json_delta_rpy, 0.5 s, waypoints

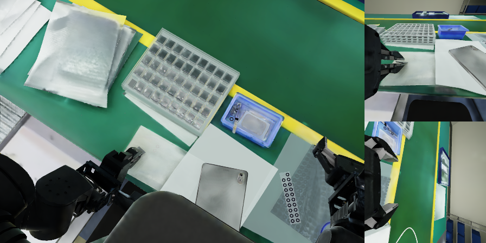R 458 -218 150, 80 14 -59, 17 -99 -1, 107. L 176 216 31, 64 -8 -76, -76 -3 -64, 10. Camera 148 44 899, 20 13 -97, 54 -84 0

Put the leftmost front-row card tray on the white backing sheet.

{"left": {"position": {"x": -4.5, "y": -0.3, "z": 2.3}, "rotation": {"roll": 0.0, "pitch": -0.1, "yaw": 0.0}, "grip": 0.08}}
